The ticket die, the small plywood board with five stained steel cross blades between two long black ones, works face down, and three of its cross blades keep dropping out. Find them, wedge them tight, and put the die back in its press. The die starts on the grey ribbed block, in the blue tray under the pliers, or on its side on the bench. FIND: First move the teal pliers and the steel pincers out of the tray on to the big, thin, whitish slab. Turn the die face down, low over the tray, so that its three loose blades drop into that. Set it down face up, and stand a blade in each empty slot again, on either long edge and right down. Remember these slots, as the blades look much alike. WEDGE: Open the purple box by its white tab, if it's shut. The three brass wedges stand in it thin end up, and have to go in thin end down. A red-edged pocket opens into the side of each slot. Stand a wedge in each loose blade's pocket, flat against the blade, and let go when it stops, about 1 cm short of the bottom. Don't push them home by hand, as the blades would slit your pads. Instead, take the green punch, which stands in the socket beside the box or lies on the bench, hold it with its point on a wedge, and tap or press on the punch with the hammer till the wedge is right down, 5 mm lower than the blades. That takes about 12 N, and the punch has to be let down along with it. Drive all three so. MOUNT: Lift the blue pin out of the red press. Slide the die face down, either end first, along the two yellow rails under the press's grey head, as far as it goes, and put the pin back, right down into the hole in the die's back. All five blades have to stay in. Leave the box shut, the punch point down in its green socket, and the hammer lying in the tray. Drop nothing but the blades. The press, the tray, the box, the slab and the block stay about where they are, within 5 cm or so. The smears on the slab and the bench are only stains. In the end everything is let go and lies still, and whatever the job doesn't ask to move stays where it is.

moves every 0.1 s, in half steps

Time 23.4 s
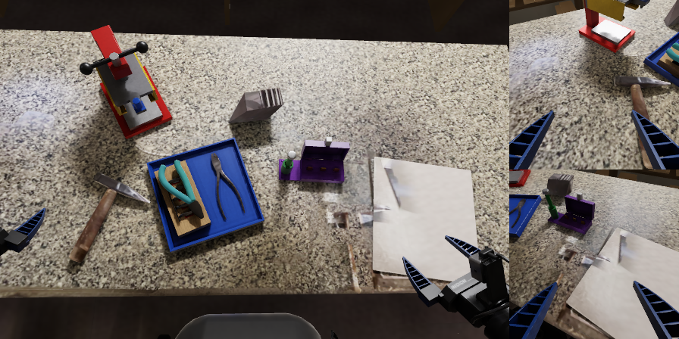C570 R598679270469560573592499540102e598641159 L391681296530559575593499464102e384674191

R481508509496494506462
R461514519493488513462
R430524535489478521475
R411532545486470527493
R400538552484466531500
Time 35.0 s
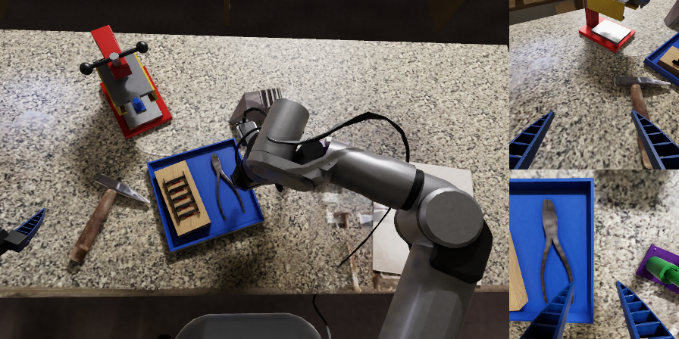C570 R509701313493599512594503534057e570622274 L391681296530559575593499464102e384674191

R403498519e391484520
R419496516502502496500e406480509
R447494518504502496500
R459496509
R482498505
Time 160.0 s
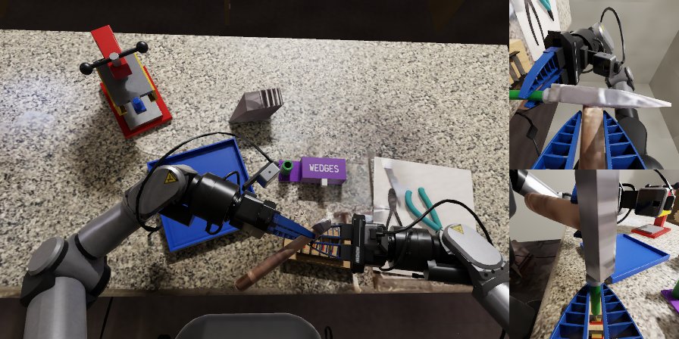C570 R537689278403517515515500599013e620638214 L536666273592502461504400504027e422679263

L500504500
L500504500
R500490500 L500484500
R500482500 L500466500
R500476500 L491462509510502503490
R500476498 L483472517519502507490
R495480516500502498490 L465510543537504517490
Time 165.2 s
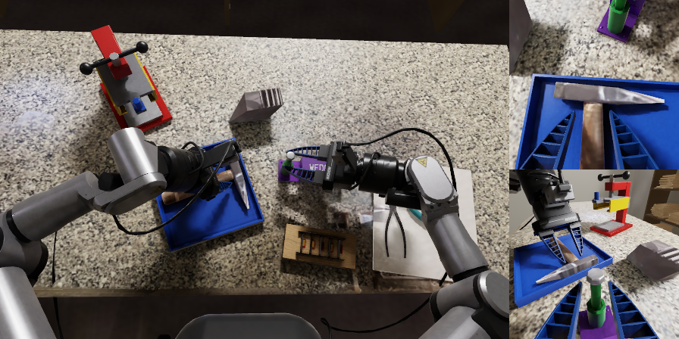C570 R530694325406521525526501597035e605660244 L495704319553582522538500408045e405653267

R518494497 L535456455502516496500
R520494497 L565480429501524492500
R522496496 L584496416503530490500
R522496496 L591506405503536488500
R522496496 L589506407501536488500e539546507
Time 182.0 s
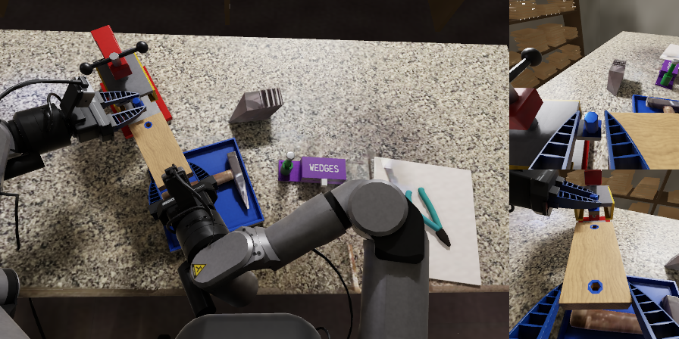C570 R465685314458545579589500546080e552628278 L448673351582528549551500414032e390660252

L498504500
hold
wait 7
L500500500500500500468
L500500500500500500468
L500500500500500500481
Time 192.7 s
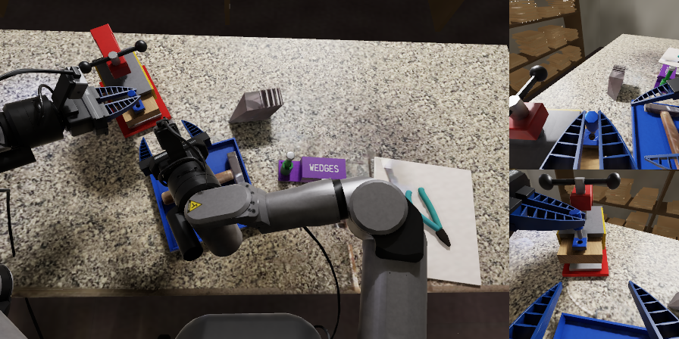C570 R460681337458542581588499547090e553630278 L448666351582528549551501414015e389656252

R504508498 L500504500
R504508500 L500504500
R504508500 L500504500
R504508498 L500504500
R504506498 L500506500
R504506500 L500504500
R504506500
R504506500
R504506500
R504506500
R504506498
R502506498
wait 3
L498504500
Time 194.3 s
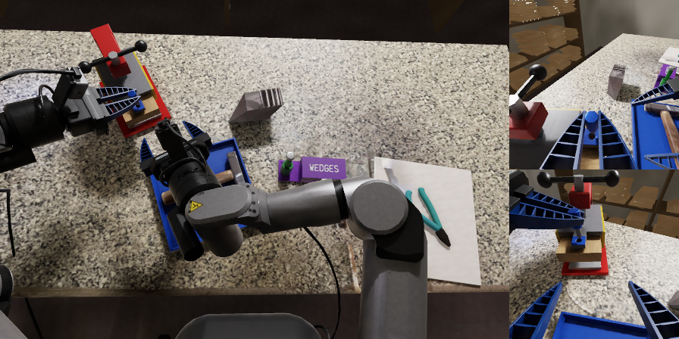C570 R461682337458542580589499546090e553631278 L448667351582529549551501414015e389657252

L496508500
L496510500
L498508500
L498504500
L498504500
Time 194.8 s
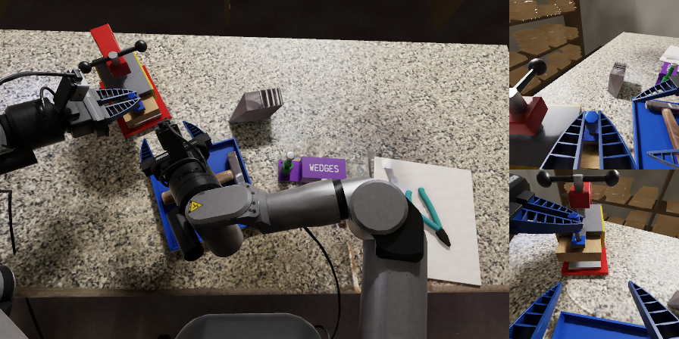C570 R461682337458542581589499546090e553631278 L447669352582529549551501414015e389657252

L500506498
L500508498
L500506500
hold
L500504500
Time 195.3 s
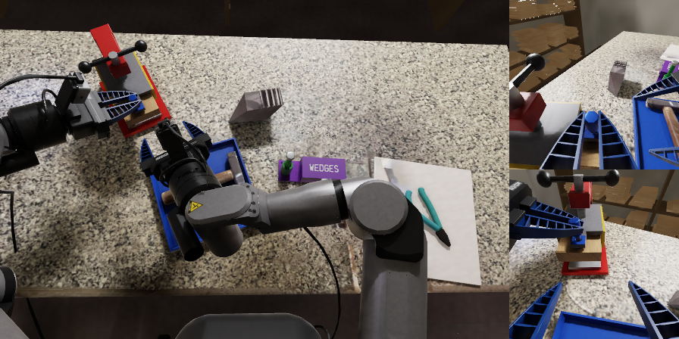C570 R461682337458542580589499546090e553631278 L447671352582529549551501414015e389658252

L500506500
L500508500
L500506500
L500504500
L500504500
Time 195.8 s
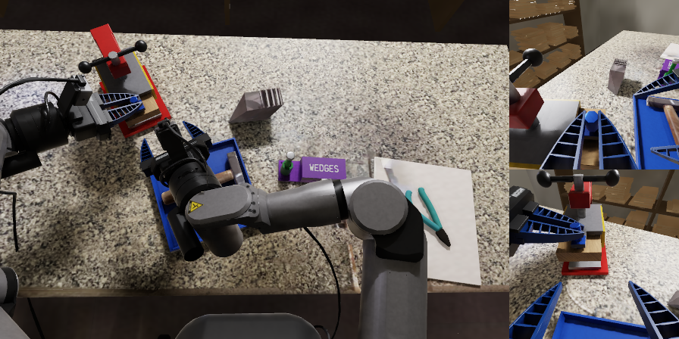C570 R461682337458542580589499546090e553631278 L447673352582529549551501414015e390659252

L498506500
L498508500
L500504500
hold
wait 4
L500502498500500500521
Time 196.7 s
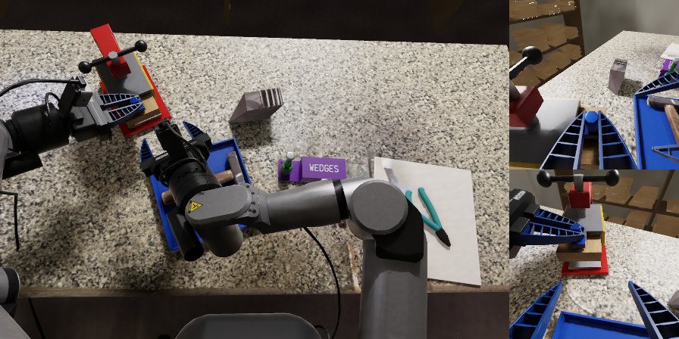C570 R461682337458542580589499546090e553631278 L447674352582528549551501414017e390660252

L500502498500500500521
L500500500500500500517
L500496500
L500496500
L500494500
L500494500
L487490493
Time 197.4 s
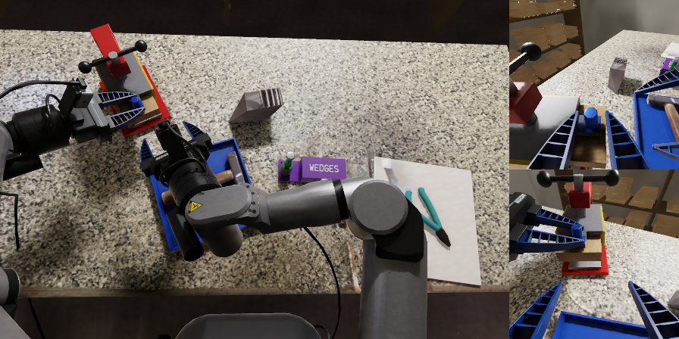C570 R461682337458542580589499546090e553631278 L447675351582529549551500414035e389660251

L475486486
L456474477
L446466468
L448464472
L456468475
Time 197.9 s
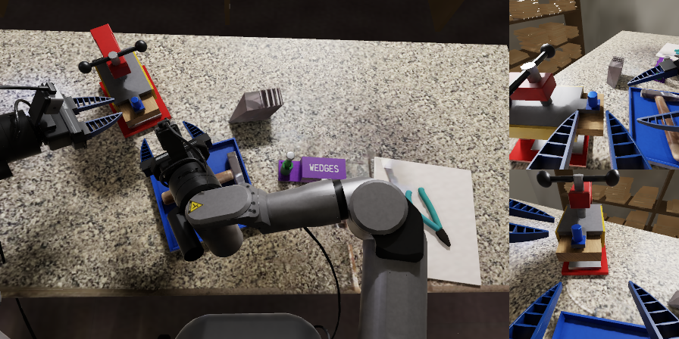C570 R461682337458542580589499546090e553631278 L436669345582529549551500414035e384657246

L473476484
L481482489
L492488495
L496490498
L500492500
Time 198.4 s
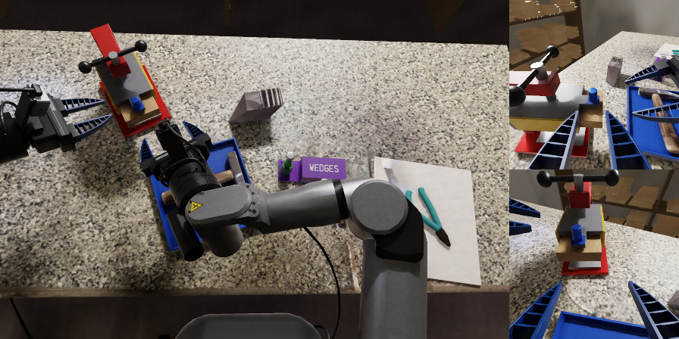C570 R461682337458542580589499546090e553631278 L433668343582529549552500414035e383656244

L500492500
L500492500
L500494500
L500496500
hold
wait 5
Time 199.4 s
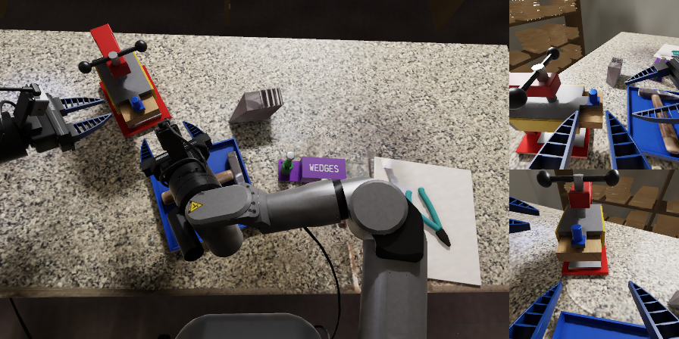C570 R461682337458542580589499546090e553631278 L433667343582529549551500414035e383655244

hold
hold
hold
hold
hold
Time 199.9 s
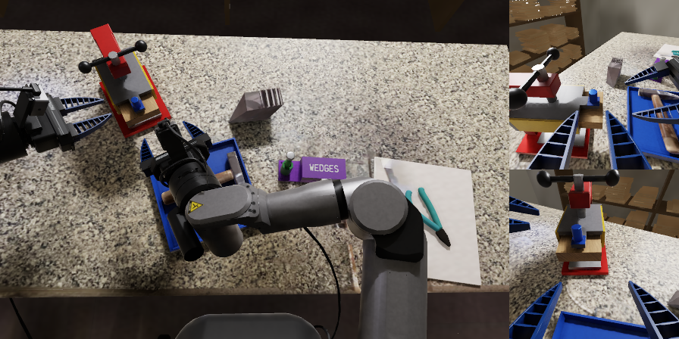C570 R461682337458542580589499546090e553631278 L433667343582528549551500414035e383655244

hold
hold
hold
hold
hold
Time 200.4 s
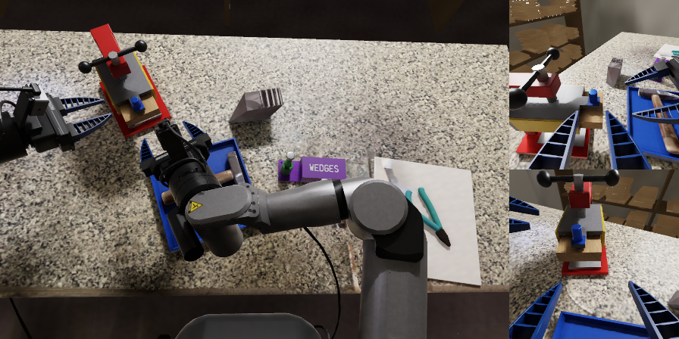C570 R461682337458542580589499546090e553631278 L433667343582528549551500414035e383655244

done
